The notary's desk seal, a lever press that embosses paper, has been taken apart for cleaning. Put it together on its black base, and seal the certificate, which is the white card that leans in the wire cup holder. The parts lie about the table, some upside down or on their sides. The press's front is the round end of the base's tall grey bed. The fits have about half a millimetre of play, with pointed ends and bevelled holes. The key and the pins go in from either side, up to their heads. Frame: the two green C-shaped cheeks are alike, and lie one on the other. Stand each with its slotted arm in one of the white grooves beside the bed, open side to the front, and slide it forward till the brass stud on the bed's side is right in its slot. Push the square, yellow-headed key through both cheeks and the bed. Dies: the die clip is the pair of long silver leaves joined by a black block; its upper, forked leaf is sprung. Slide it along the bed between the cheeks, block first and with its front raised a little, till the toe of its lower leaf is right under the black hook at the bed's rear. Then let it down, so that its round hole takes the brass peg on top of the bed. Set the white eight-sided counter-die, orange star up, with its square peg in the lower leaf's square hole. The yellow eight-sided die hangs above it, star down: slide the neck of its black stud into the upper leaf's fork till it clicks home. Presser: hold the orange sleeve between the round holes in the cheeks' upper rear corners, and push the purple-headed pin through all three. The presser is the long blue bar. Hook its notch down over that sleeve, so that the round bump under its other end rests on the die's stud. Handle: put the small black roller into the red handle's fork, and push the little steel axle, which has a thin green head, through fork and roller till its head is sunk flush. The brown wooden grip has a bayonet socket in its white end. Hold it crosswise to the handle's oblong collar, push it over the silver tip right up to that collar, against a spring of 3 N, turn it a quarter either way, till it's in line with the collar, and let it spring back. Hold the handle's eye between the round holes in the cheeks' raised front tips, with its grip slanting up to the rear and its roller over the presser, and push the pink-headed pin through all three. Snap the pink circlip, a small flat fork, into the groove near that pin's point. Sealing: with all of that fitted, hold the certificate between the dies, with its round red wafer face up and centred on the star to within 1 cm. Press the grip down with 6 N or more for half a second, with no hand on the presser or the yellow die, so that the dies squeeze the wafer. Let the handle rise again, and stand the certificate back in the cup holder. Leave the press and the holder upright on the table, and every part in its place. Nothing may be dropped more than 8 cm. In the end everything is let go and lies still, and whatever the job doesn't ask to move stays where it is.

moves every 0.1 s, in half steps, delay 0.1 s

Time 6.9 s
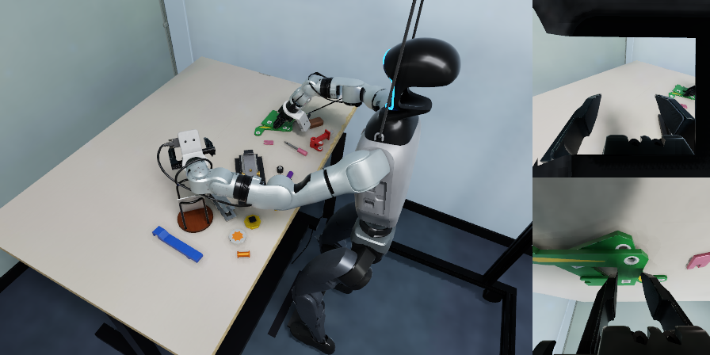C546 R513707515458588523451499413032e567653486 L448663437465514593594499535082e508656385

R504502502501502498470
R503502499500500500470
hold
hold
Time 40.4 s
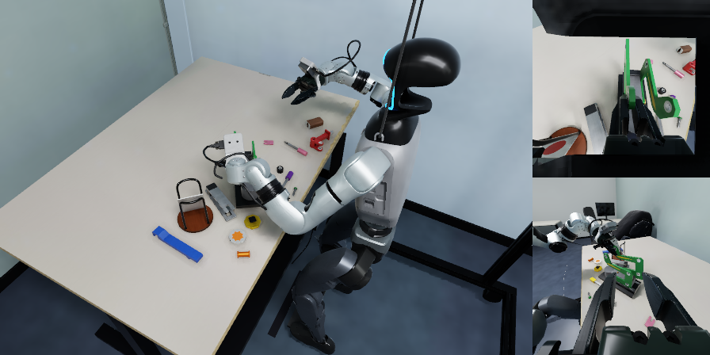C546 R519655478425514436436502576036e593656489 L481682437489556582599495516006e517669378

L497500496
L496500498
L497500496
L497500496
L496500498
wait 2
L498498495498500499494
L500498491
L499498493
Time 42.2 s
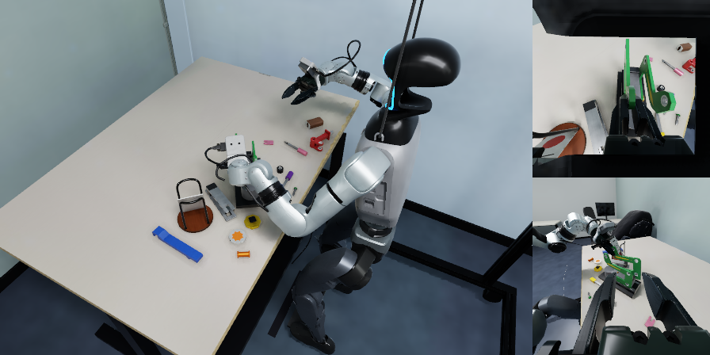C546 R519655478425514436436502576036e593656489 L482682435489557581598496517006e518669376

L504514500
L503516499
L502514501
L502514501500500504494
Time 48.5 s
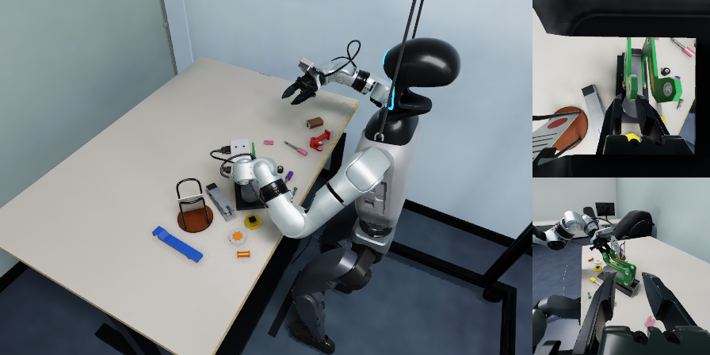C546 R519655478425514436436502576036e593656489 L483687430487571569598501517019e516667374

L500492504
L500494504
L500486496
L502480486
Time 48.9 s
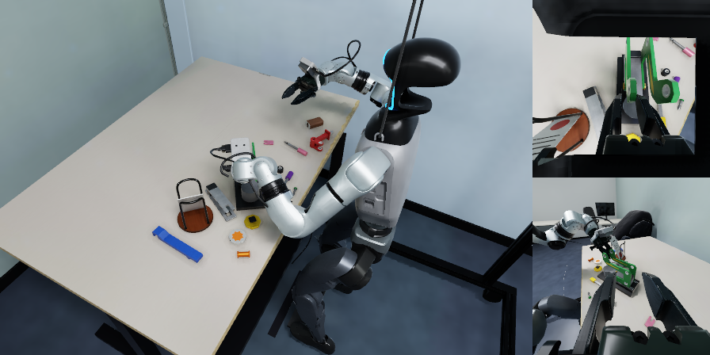C546 R519655478425514436436502576036e593656489 L483686430487571569599503516019e516666373

L504470473501500503516
L507462468501500503516
L504456478497506516510
L500450491495510529500
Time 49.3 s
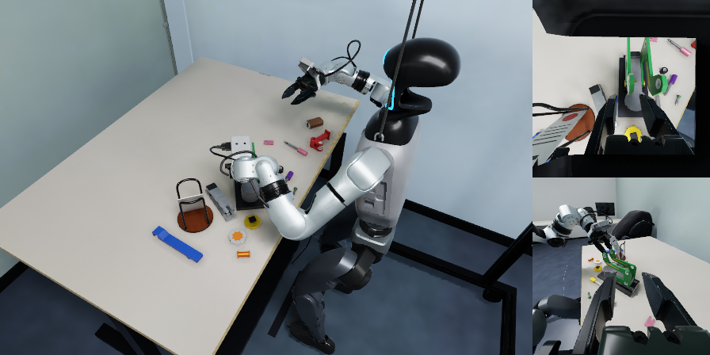C546 R519655478425514436436502576036e593656489 L483681426484570569599506516034e516664371

L496450503493514539500
L494452504491514542500
L492452503492514545500
L492452503492512545500
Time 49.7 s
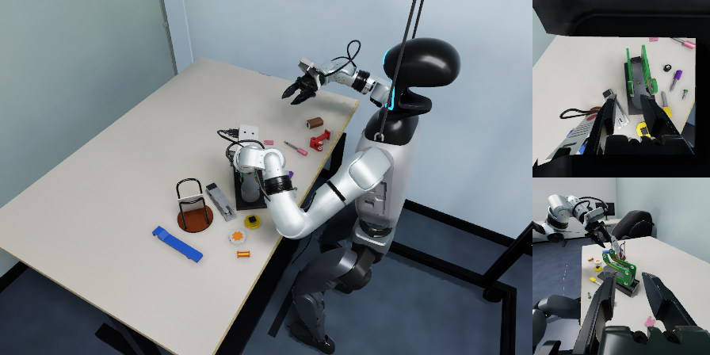C546 R519655478425514436436502576036e593656489 L482671426475568569596528507035e514659368

L493452506493512543500
L492454507493514543500
L493458510493516543500
L494460513493516543500
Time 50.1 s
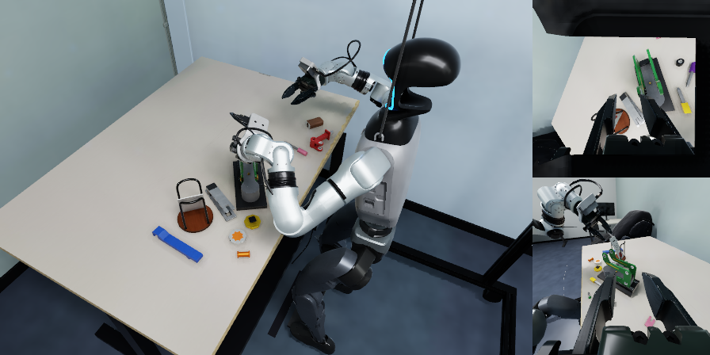C546 R519655478425514436436502576036e593656489 L481662427464563569585552497035e513656367

L497462516491516542500
L499464517491516542500
L499466517492518540500
L499468517492518540500
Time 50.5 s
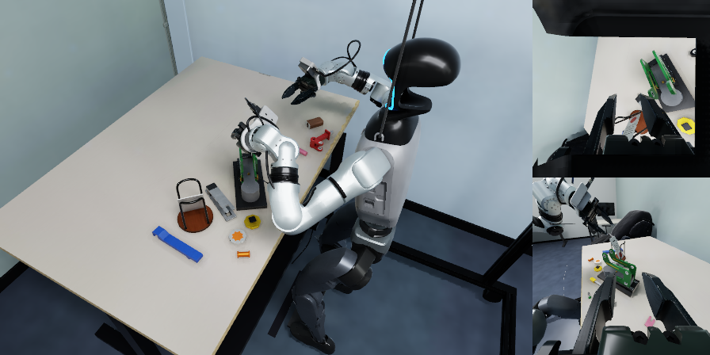C546 R519655478425514436436502576036e593656489 L481655431457556571568571485035e512652367

L500468518492520540500
L504470520492520540500
L510476520492522540500
L514478522492522540500
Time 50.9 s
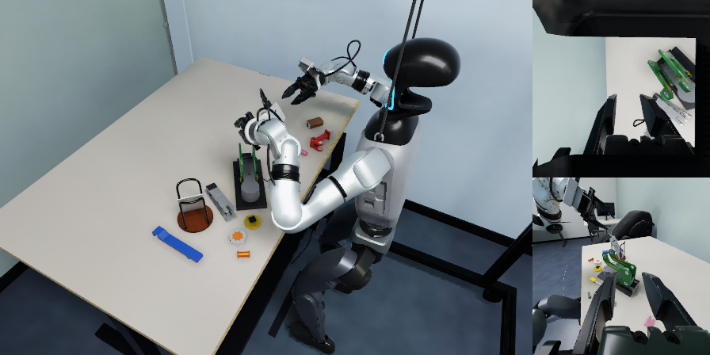C546 R519655478425514436436502576036e593656489 L482649434454549574547584473035e511650366

L517484521491524538500
L518488522489524537500
L521490521489526537500
L523490522489526537500
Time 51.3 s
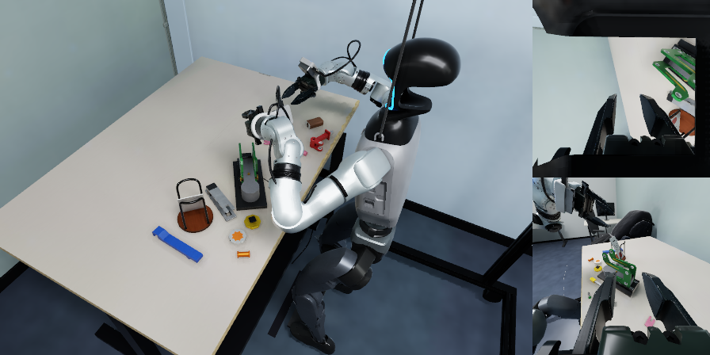C546 R519655478425514436436502576036e593656489 L486646439456543579522590463035e511649366

L523490522490526535500
L523490522490526535500
L524494520488526534500
L523496517488526534500
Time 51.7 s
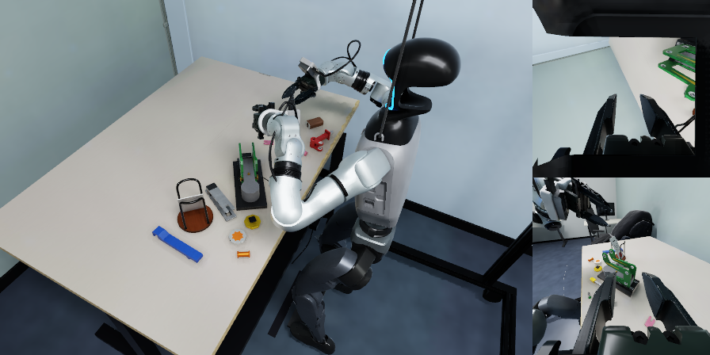C546 R519655478425514436436502576036e593656489 L491644443461539583495590456035e511647365

L524506514486528533500
L527514508484528530500
L529524505483530527500
L530528503481530526500
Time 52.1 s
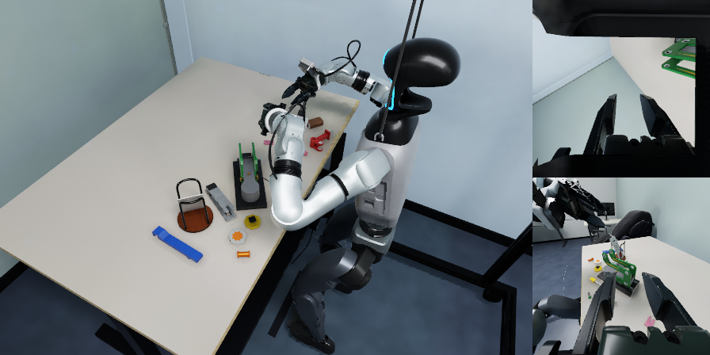C546 R519655478425514436436502576036e593656489 L497644446469539587469582452035e511646365

L529532500481530526500
L529534500479530525500
L529534500479530525500
L529534500480530524500
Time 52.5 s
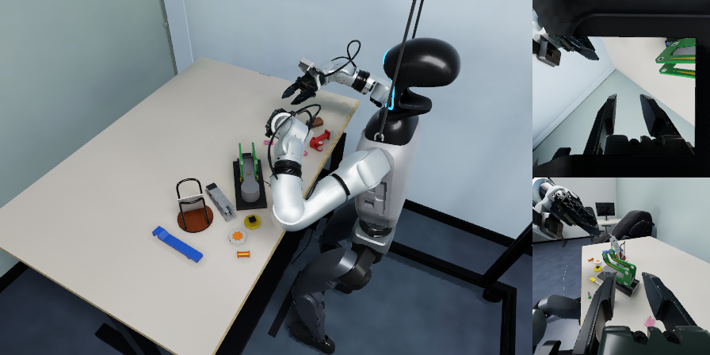C546 R519655478425514436436502576036e593656489 L504649447479545587446569452035e512644364

L529538496478530523500
L526540492478530523500
L523546484474530521500
L519552478473528520500
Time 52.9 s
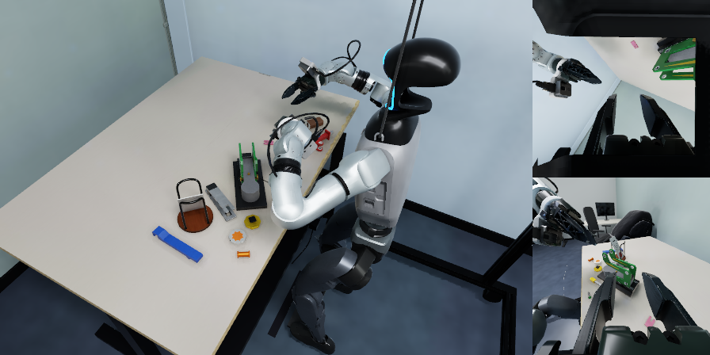C546 R519655478425514436436502576036e593656489 L510655446489553584428553456035e511643364

L514556471470528517500
L513558468470528517500
L509562462468528516500
L509562462468528516500
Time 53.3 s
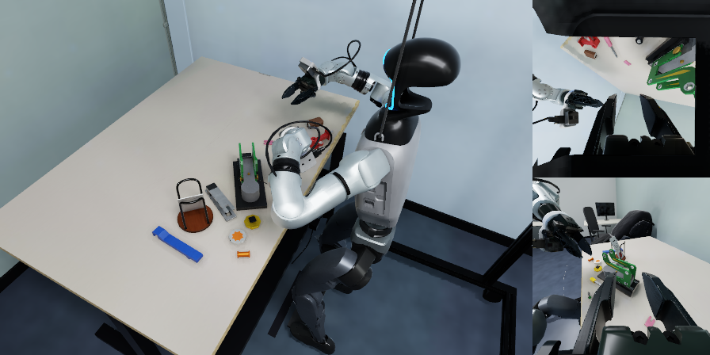C546 R519655478425514436436502576036e593656489 L514664442496566575415537463035e511642364

L503566457465526512500
L498568453465524512500
L489570448464522511500
L484570446463522509500
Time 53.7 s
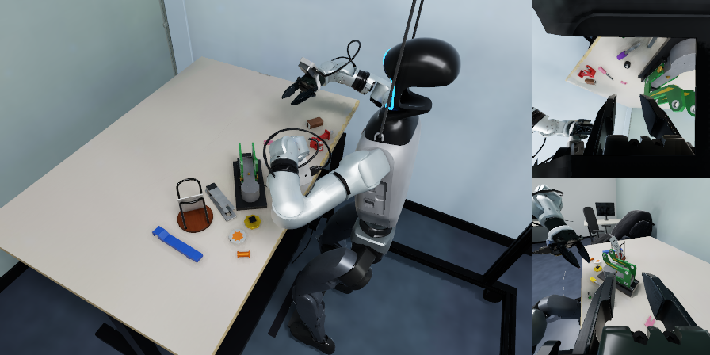C546 R519655478425514436436502576036e593656489 L515676435500579561406521473035e511643364

L486550460473514505500
L484552459473512505500
L485552457471512504500
L484548459474510503500
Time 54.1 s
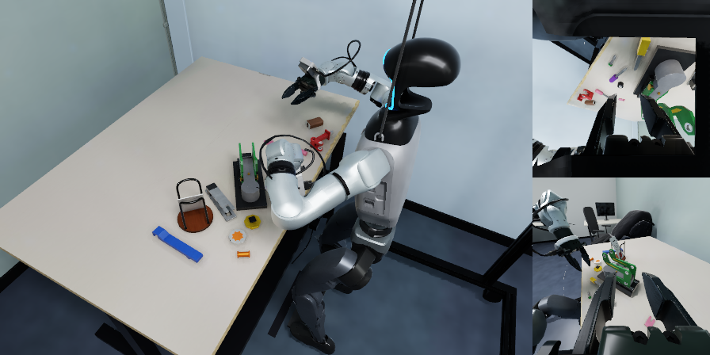C546 R519655478425514436436502576036e593656489 L513685428502589547403512481035e511644364

L487542463477508502500
L489538468481508502500
L488534474483508503500
L489528477486506502500e498490499
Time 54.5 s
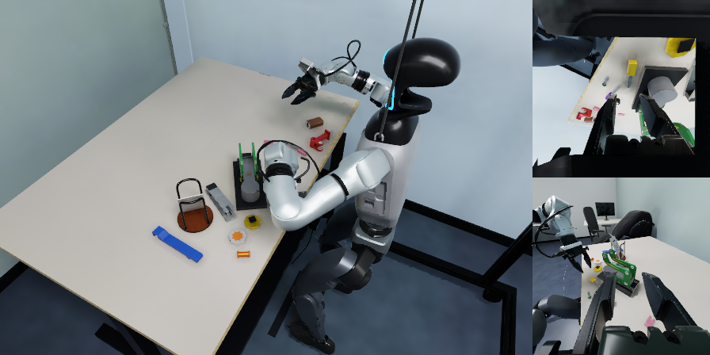C546 R519655478425514436436502576036e593656489 L512692422502594534401507486035e511646365

L491520482488502501500e498480499
L495516487492500498500
L505520494
L500518496
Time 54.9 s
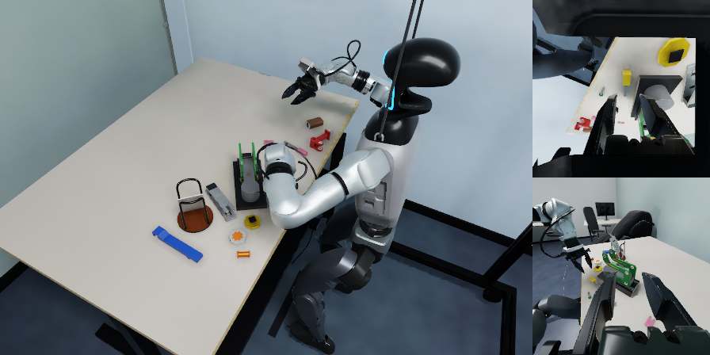C546 R519655478425514436436502576036e593656489 L510695419501596528401504489035e511645366

L499520497498500499500
L500518500e498496504
L500518500e496492503
L501514498
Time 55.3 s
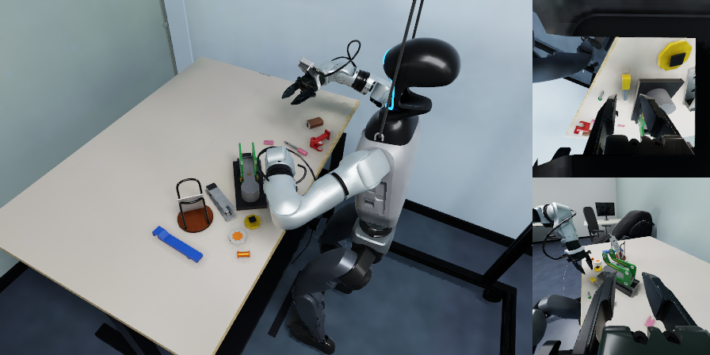C546 R519655478425514436436502576036e593656489 L509698419500596527401503489035e511645366

L503510499
hold
hold
hold
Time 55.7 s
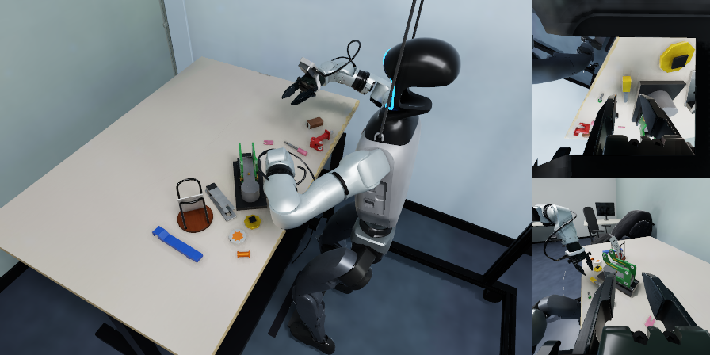C546 R519655478425514436436502576036e593656489 L510699418501596527401504490035e511645366

hold
L501518503
L500530504499498497500
L499536506
L497530505
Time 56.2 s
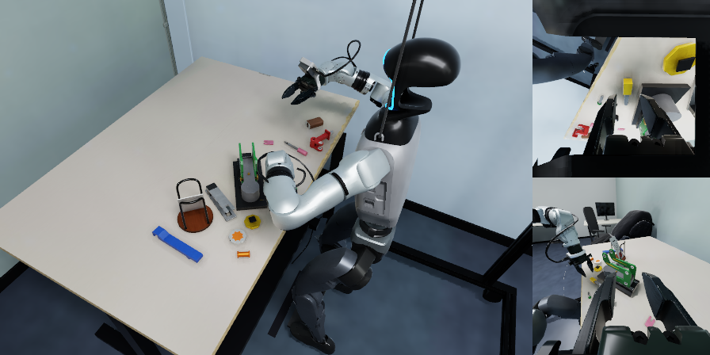C546 R519655478425514436436502576036e593656489 L510702419502596527401505489035e511646366

L498524504
L500520504
L500520504
L503516504
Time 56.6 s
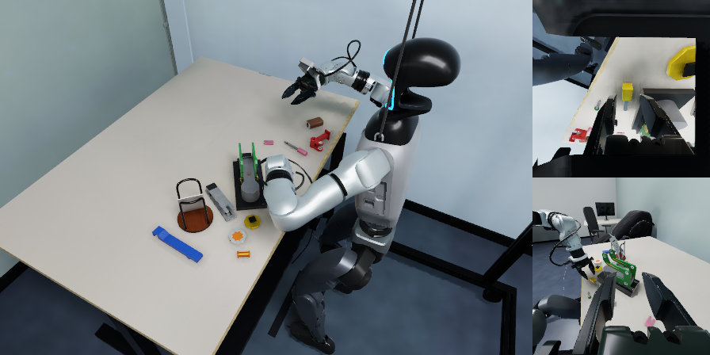C546 R519655478425514436436502576036e593656489 L509706420501596527401505488035e511649367

L501516503
L503516504
L503514504
L504508502e497496505
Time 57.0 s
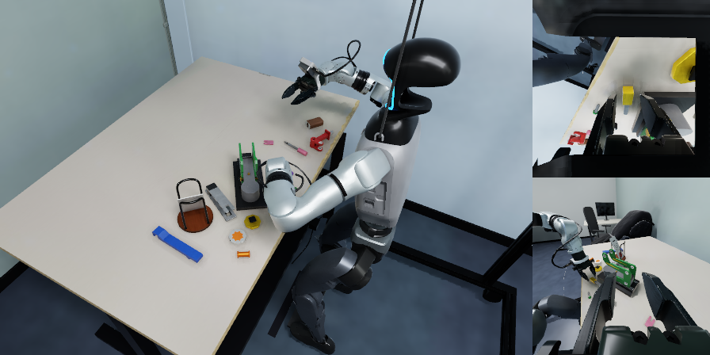C546 R519655478425514436436502576036e593656489 L509709420501596527401504488035e511650368

L502504501e496492505
L503504499499500497464
L505504498497500496464
L504502500499500497478
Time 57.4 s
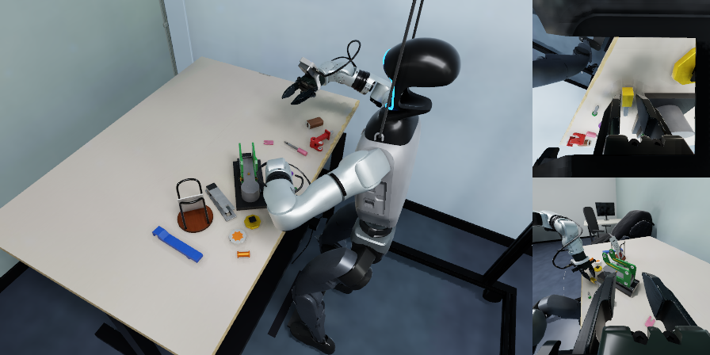C546 R519655478425514436436502576036e593656489 L509709420501596527401504489019e510649368

L503500499498500499484
L503500499500500500484
L503500499500500500484
hold
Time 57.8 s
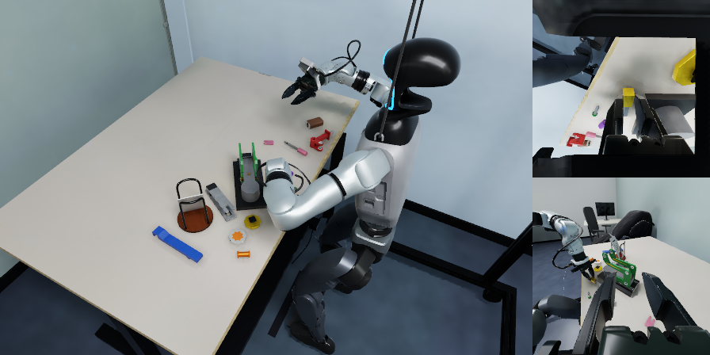C546 R519655478425514436436502576036e593656489 L509709420501596526401505488016e510649368

hold
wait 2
R518512504500504500500 L500488500
R535526510500508500500 L500476500
R549532512502510501500 L498456504
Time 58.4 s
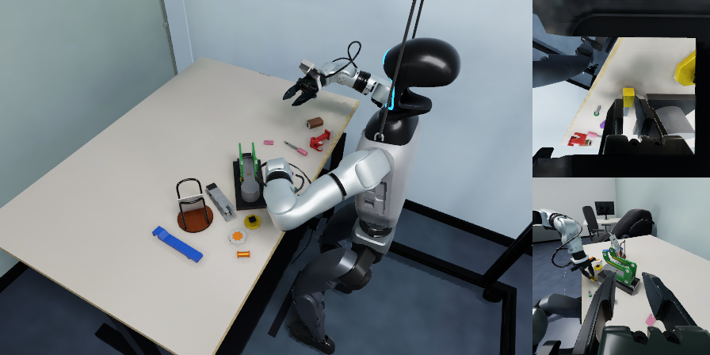C546 R521658478424516437437503577036e595657489 L510709420502597526401505489016e510649368

R552524512502510505500 L498444508502496501490
R544516510501508507500 L500430513500488500490
R534506507502506510500 L505422518501482498490
R526500506503504508500 L507424519502480496490
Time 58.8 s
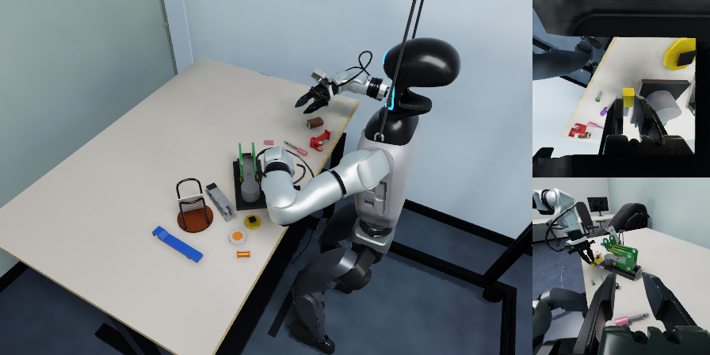C546 R530665481420517442442504581036e605658486 L509699422499596526401504485016e509644369

R516498503 L511428519500476496490
R506494501 L510428520500472496490
R500492500 L510424525500468496490
L509454513499478493490
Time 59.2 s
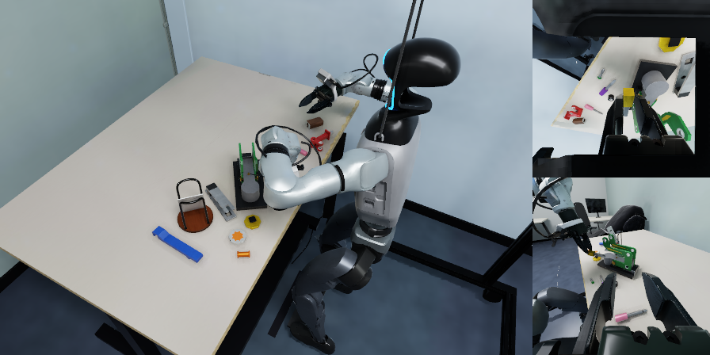C546 R532666481419516444443502582036e608658484 L510685426495596527404502473016e508635372

L510458520499472493490
L508452530500462496490
L508448544502452496490
L509462542500448496490
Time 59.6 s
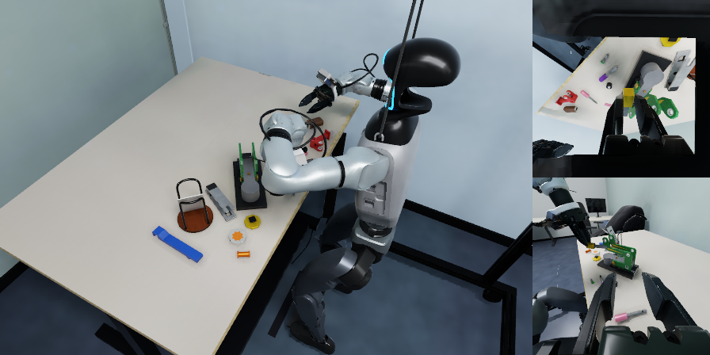C546 R532665481419516444443501582036e608658485 L511676431491596527410503457016e507628376

L506476543500448496490
L504480544501448498490
L502486543501448498490
L501488545503448499490
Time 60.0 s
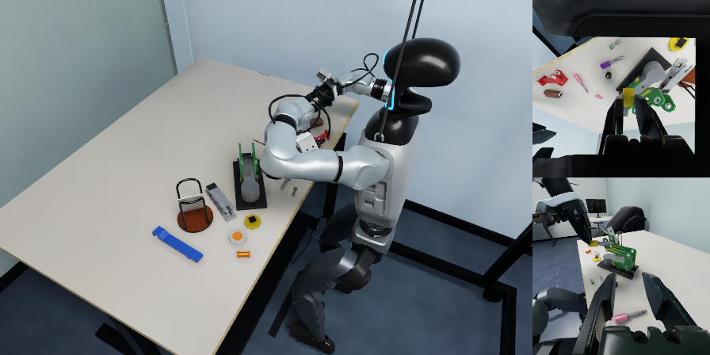C546 R532665481419516444443501582036e608658485 L512672438486596522425504434016e507624384

L501492545503448499490e510472553
L500496547504448502490e515468556
L498504546502446501490
L498512546503446499490
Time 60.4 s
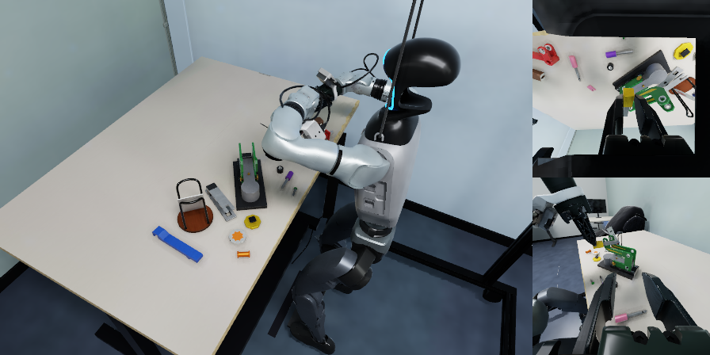C546 R532665481419516444443501582036e608658485 L513671445479596517446503416016e509621394

L496516545504446500490
L496520547505446503490e525496565
L496540547505448503490e528506567
L494556546504450502490
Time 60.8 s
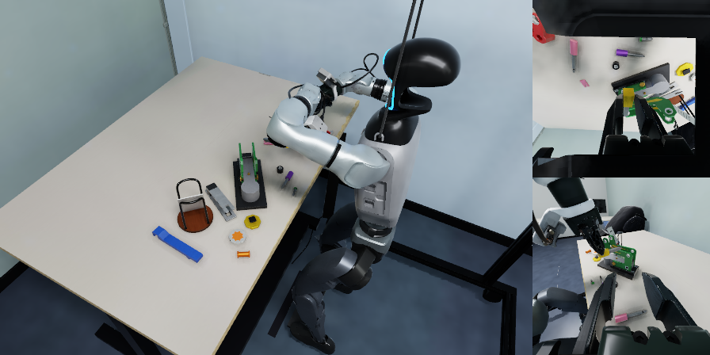C546 R532665481419516444443501582036e608658485 L514675451477597511469503405016e511621404

L491546533504462502490
L489546528505468504490
L490552526505472504490
L493562528505476504490
